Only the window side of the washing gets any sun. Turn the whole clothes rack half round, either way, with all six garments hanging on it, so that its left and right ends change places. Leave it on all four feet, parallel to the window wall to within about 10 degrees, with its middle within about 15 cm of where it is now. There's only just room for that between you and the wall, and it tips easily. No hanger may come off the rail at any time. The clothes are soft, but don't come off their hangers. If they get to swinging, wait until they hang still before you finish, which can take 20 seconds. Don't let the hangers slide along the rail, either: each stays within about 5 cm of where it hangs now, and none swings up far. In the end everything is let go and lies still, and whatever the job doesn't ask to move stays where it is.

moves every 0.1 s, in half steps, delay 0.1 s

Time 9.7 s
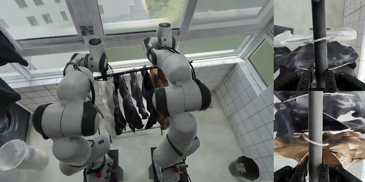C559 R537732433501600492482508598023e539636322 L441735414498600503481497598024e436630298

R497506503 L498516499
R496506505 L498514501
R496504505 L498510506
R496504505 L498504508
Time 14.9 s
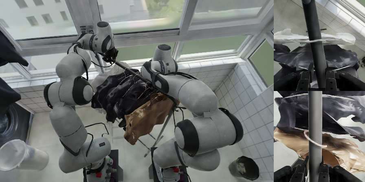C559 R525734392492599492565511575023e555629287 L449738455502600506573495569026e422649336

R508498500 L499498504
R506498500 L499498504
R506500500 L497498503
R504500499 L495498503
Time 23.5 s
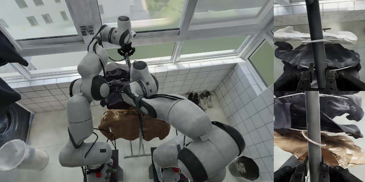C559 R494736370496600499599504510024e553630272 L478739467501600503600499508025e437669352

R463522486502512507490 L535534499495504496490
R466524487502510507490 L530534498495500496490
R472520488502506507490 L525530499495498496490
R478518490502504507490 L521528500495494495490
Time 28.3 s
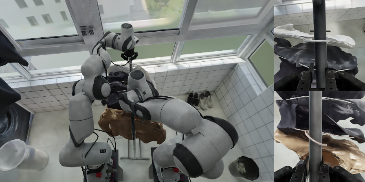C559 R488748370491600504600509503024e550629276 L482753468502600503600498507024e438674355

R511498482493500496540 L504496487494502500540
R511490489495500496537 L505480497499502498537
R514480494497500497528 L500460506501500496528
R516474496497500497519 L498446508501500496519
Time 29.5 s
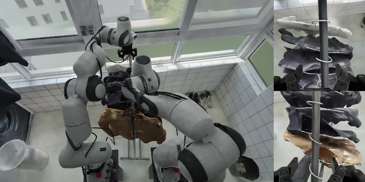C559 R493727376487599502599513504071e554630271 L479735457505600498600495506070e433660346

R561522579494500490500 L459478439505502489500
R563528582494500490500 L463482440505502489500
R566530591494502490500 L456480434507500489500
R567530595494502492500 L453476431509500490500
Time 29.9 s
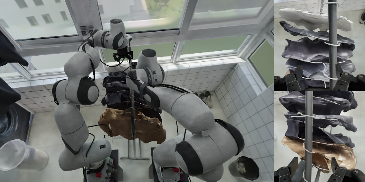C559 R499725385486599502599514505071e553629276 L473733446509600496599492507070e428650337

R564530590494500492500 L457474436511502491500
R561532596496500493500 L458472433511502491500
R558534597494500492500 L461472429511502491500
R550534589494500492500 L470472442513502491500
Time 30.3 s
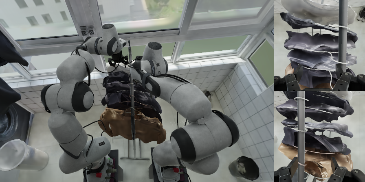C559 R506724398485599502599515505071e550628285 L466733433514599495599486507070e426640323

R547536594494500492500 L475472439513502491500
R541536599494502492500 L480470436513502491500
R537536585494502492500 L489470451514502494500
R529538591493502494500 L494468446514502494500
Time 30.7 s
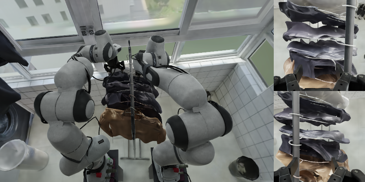C559 R509724410486599503599514505071e547629295 L461733420519598495598482508070e430634310

R523540596493500496500 L501466442514502494500
R519538582493500496500 L505466458514504494500
R511544588493502496500 L512470456516504494500
R504548592493502496500 L520472451516504494500
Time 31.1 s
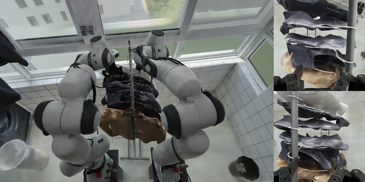C559 R510725421485599503599515505071e544630305 L461733408522597495597478509070e438630298

R502548582493502496500 L521474462516504494500
R495552586493502496500 L530474459516504494500
R490554590493502496500 L541474455516504494500
R489552584493502496500 L546472463514506494500
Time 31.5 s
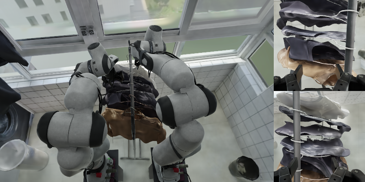C559 R506726431484599503599515505071e540633315 L463734398526597496596475510070e445630287

R480554586493502496500 L553472459514506494500
R473554590493502496500 L560470456515506492500
R475552584493502496500 L559470460515508492500
R470554587495502496500 L564470455513508491500
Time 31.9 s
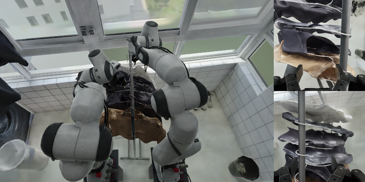C559 R500727442484599502598516506071e537638325 L469735388529596497595472510070e450631277

R467556590495504496500 L568468450513508491500
R470556585493506496500 L569468453511508491500
R473558584493506496500 L567468454510508492500
R478558579493506496500 L562468457510508492500
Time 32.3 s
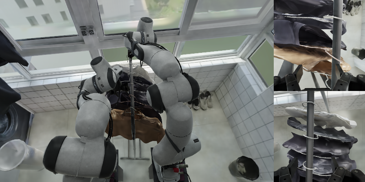C559 R494728451483598502598517507071e533643333 L475735380532595499594469510070e453633267

R482558572493506496500 L558468464510508492500
R495556557493508496500 L550466478508508494500
R499554549493508496500 L545466486508508494500
R504554545493508496500 L544466489506508493500
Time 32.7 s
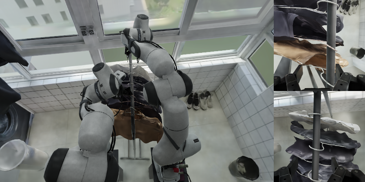C559 R489729458482598502598518508071e530650341 L479736373533594500594467510070e455635259

R505552541495508496500 L546468492506508493500
R508554538495508496500 L545468494506508493500
R510556532493508496500 L545468496506508493500
R512556530493508496500 L543466495506508493500
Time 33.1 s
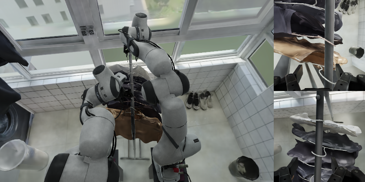C559 R486730463482598502598518508071e529655345 L480736369534594500594466510070e455637255

R514554531493508496500 L541466495506508493500
R514554531495508496500 L541466495506508493500
R517554528495508496500 L540466499506508493500
R519554520493508496500 L538466504505508495500
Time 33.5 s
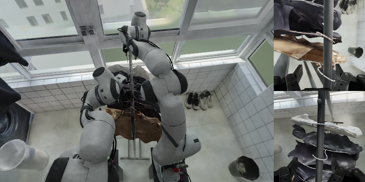C559 R485730465482598502598518508071e528657348 L481736367535594501593465510070e455638252

R520554516493508496500 L537464508505508495500
R522552512493508496500 L536464512505508495500
R522552512493510496500 L536464512505508495500
R522552510493510496500 L536464512505508495500
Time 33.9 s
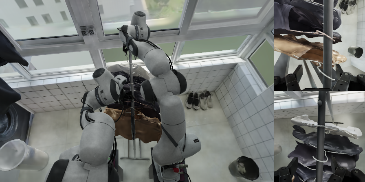C559 R485731466482598501598518507071e528659349 L482736366535594501593465509070e455638251

R520548510495508496500 L534468512505508495500
R514534508 L524474511503506497500
R507516506 L512486508
R501500504 L505496505
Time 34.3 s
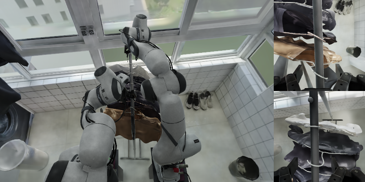C559 R488738467483598498598518503071e529662351 L486732367537593502593463506070e455638250

R499490502
R500490500 L498504501
R502496499 L498506501
R504500495 L498504501
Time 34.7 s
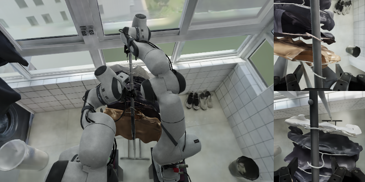C559 R487737468483599499599517503071e528662352 L486731368537593502593463506070e455638250

R504500495 L498504501
R502500494 L498502501
R502500494
R502500494
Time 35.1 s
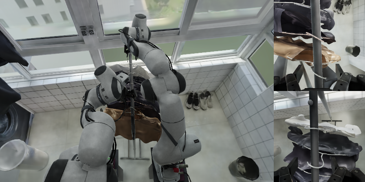C559 R487737468483599499599517503071e529662352 L486732367537593501593463506070e454638251

R502500494
R502500494
R501500496
hold
hold
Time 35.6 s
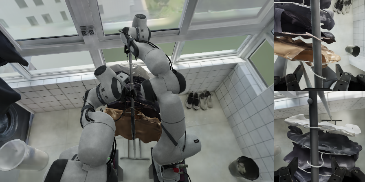C559 R488737467483599499599517503071e529662351 L486732368537593501593463506070e454638251

hold
hold
hold
hold
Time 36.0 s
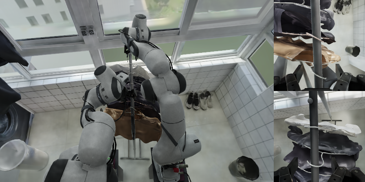C559 R488737467484599499599516503071e528662351 L486732368537593502593463506070e454637252

hold
R498508506 L496510505
R493516511 L495520511500504500500
R488530513500502500500 L496534515
R485542519 L499546520
R483560518 L509562519
R481574517 L519574514
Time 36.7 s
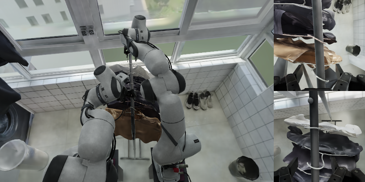C559 R486740468484599500599516503071e528663352 L485736370537593501593463504070e454636256

R482578514 L525576509
R482574512 L528574504
R485560510 L524562503
R487544509 L520550501
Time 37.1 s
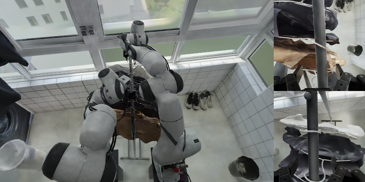C559 R485750468484599500599516503071e527665354 L488744370537593500593463504070e453634261

R490526508 L514534502
R492514508 L510522501
R492508508 L506514500
R492506508 L506510500
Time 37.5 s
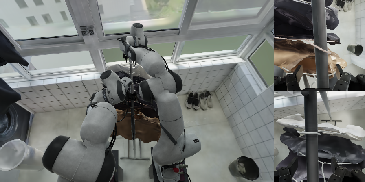C559 R484753468485599500599515503071e526667354 L489748371537593499593463504070e452633265

R492506508 L506510500
R492506508 L505510497
R492506508499504502460 L501508496502500501460
R492506508499502502460 L501504496502500501460
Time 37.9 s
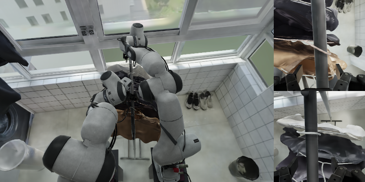C559 R484754469485599500599515503067e526667354 L490749371537593501593463504068e452633265

R494504507499502502460 L501500498502502501460
R496500507501500502460 L502498499500500500460
R496498505501500502460 L501498498500500500460
R499496502499500502462 L500498500500500500462
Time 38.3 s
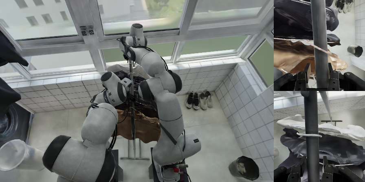C559 R483754469484599500599516502029e526668355 L490749371537593501593463504029e452633265

R506498502500500500472 L498498499500500500471
R512500501500500500477 L492500500499500502477
R512500501500500500477 L492500500499500502477
R510500501500500500477 L492500500499500502477
R510500501 L492500500
R510500501 L492500500
R510500501 L492500500
R510500501 L492500500
R510500501 L492500500
R506490502 L494490500
R501480502500502500490 L495478503
R501468502 L495466503
R501454502 L495452503
R501448502 L495444503
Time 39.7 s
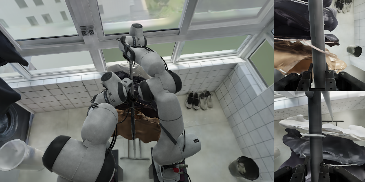C559 R482754469483599500599517502024e526668355 L491749371538593501593462503024e452633265

R501440502 L497438503
R499434504 L501432504
R496428505 L506426508
R494422507 L510420509
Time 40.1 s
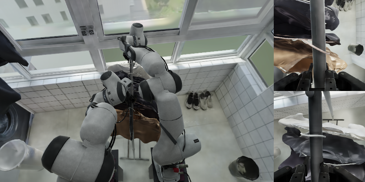C559 R483754468483599498599517500024e526668355 L489749369536593499593464503023e452633265

R491416510506498500490 L515414512505498497490
R487408511508498500490 L519406515505496495490
R486402513508498500490 L520398516505496495490
R486398513508498500490 L522394517506494493490
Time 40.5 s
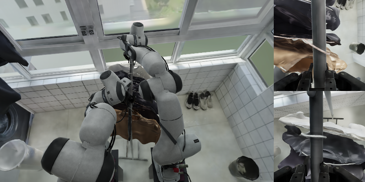C559 R484753468484599496599516500024e526668355 L487748369535594498594465502023e452633264

R488394513508498500490 L526390518506494493490
R488396513508498500490 L529390516504494493490
R490398512508498500490 L529390516504494495490
R490408512509498498490 L529398516504494495490
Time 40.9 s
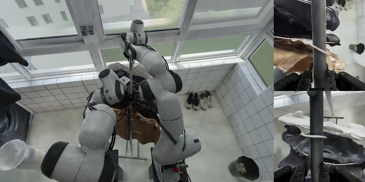C559 R483748468483599496599517500024e526668355 L487744369535594498594465502023e452634261

R491418510509498498490 L529406514504494495490
R489426509509500498490 L529414514504494495490
R489428509509500498490 L529416514504494495490
R489430509509500498490 L529418514504494495490
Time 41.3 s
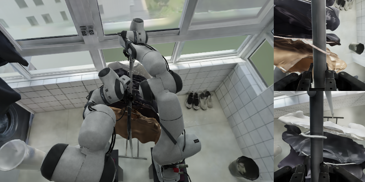C559 R483746468483598496599517500024e527668355 L487742369535594498594465502023e452634260

R491428510509500498490 L529418514504494495490
R489434509509500498490 L528424512504494495490
R491450504506500500490 L523440506504496495490
R490470497 L518460501
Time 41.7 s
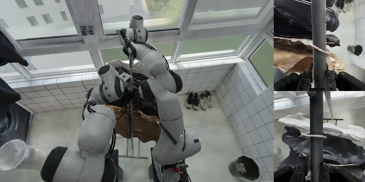C559 R483739470484599499599516502024e526668355 L488735371536593501593464504023e453635258

R493488496 L517472498
R495502495 L517480498
R497510495 L515484498
R499516496 L515488500
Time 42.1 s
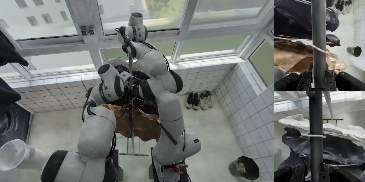C559 R482736470484599500599516502024e526666354 L489733371536593501593464504023e453635256

R499514498 L512490501
R500500500 L500500500500500500490
R500500500 L500500500
R499496502 L499512502
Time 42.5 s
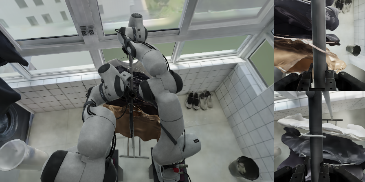C559 R483737469485599499599515501024e526666354 L489733370537593500593463505023e453635256

R497494503 L498512501
R497494503 L497512503
R497492503 L497512503
R497492503 L497512503
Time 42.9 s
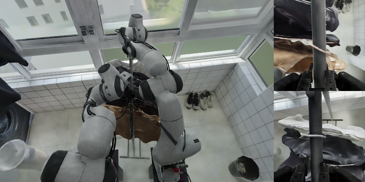C559 R483738469485599499599515501024e526666354 L489733370537593500593463505023e453635256

R497492503 L497512503
R497492503 L497512503
R497492503 L497512503
R497494503 L497512503
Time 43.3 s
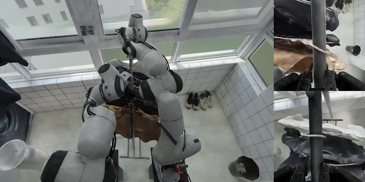C559 R483738469485599499599515501024e526666354 L489733370537593500593463505023e453635256

R497494503 L497510503
R499494502 L498510501
R502496501 L500508500
L500504500
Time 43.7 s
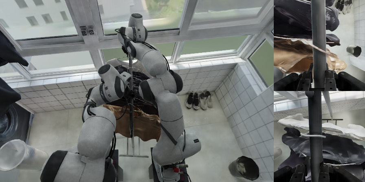C559 R482737469484599500599516501024e526666354 L489734371536593501593464505023e453635256

L502504499
R504502499
R504504499
R506504500 L502498501498502499490
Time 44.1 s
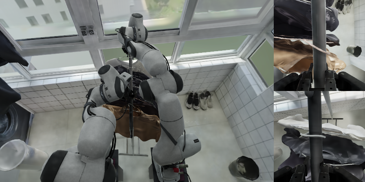C559 R482737469484599500599516501024e526666354 L489735370536593501593464504023e453635256

R508504502501502498490 L499496502498504499490
R513502504501504498490 L495492503499508498490
R517500505501506498490 L493488504499510498490
R525500507501510498490 L488486505499514498490
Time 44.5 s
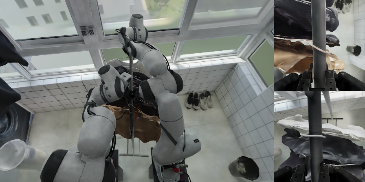C559 R483738469484599500599516500024e527666354 L489735370537593501593463504023e453635257

R531498507500514500490 L484482506499518498490
R538500506500518500490 L479480509499522498490
R542502507501520502490 L473478509499526498490
R546504505501524502490 L466478511498530499490
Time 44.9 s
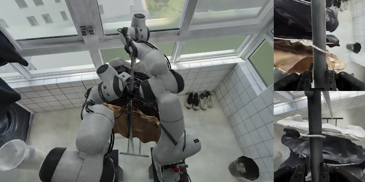C559 R489737470485599501599515492024e528664353 L487735371538592499592462496023e451634259

R549504503501526502490 L461478512496532499490
R554504500501530502490 L455478514496536499490
R556504499499532502490 L450480515496538499490
R560504494499534502490 L445482520496542499490
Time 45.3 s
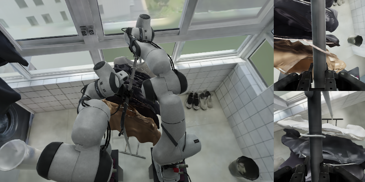C559 R498738471485599504596515478024e530660350 L482735373538592494591462483023e449632265

R563504490499536502490 L440484521496544499490
R564502485502538501490 L439486525496546501490
R565502481502540501490 L439486527496548501490
R565502476502540501490 L438486531496548501490
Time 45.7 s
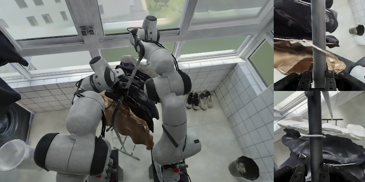C559 R508738470486599507590515460024e533655347 L474735376536593487586462466023e446630273

R562500471500540500490 L439486533496548501490
R559500466500538500490 L440486535494548500490
R558502464500538500490 L442486538494548500490
R555502459500538500490 L443488540494548500490
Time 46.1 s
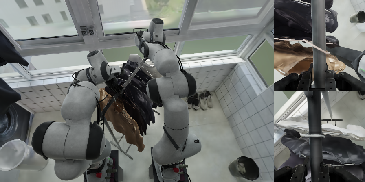C559 R519738466488599510580516442024e535649341 L466736382532593481578463449023e441629283

R552502456500538500490 L443488542494548500490
R548500453500538500490 L444488545494548500490
R544498452500538500490 L445488547494548500490
R541498449501538498490 L449488550494548500490
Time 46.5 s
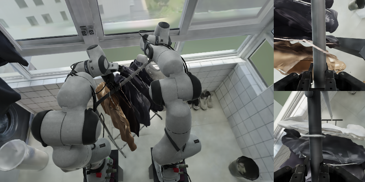C559 R529740461489599512566516427024e538644336 L460736389527593475566463434023e437629294

R540496447501538498490 L451488551492548500490
R536496444499538498490 L454488554492548500490
R532494443499538496490 L456490554492548498490
R527494441499536496490 L460490553492546498490
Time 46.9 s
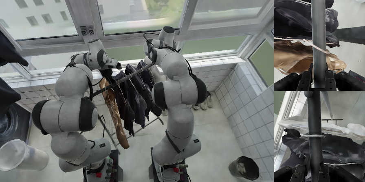C559 R536741454491599514549517415024e540640329 L454737398521593470551464422023e432632305

R522492442499534496490 L463490552494546500490
R517492447501530496490 L468490547494542500490
R514492450501528496490 L473490544494540500490
R511492453501524496490 L479488540493536502490
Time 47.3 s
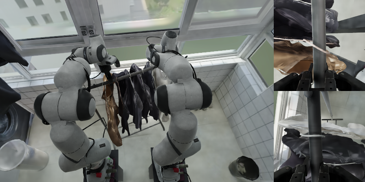C559 R541742446494599515532516407024e542636323 L450739406516593467536463414023e429635315

R507490458501520496490 L482488536493534502490
R504490464501516496490 L483488531493530502490
R501490467501514496490 L486490527495528503490
R499488473501510496490 L488490522495524503490
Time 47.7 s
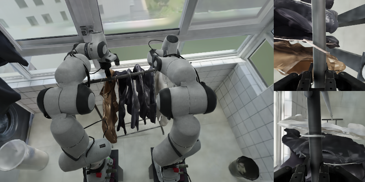C559 R543743440496599516520516403024e543634318 L448740411512593465525463411023e427639322

R498488479501508496490 L489490518495522503490
R496488484502504494490 L490490512495520503490
R493488488502502494490 L492490508495516503490
R493486494 L493488502495514503490
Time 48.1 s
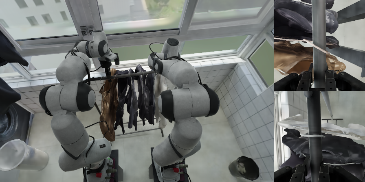C559 R544745436497599516514516402024e544633315 L447741415510593464519463409023e426641325

R492482498500496494490 L494486498495510503490
R491480502499494496490 L495482496495510505490
R491478504499494496490 L493482494495508505490
R491478504499494496490 L493480494495508505490
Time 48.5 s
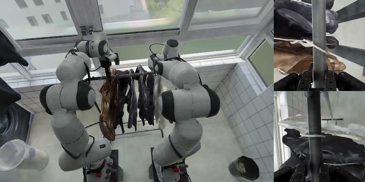C559 R544745436497599516512516402024e544633315 L447742415510593464518463409023e426642326

R491480504499494496490 L494482492495508505490
R491480504499494496490 L496484493495508503490
R493486502499494496490 L498488493497506503490
R497492503 L502494494
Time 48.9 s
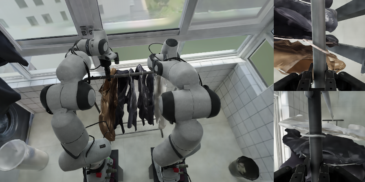C559 R543743436498599517514517402024e545632314 L446739415508592462517462409023e426642327

R499496504 L504500495
R498500506 L504504495
R498500508 L504506495
R496502507 L503506497
